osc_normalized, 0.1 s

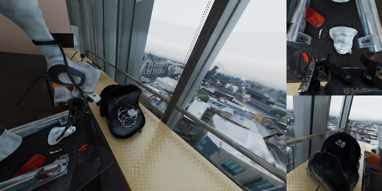R 254 28 83, -37 -3 -93, -6 100 0, 88. Camera 315 -433 522, 60 63 -49, 78 -58 21

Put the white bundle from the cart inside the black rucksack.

[-0.020, 0.001, -0.036, 0.002, 0.002, 0.004, -0.98]
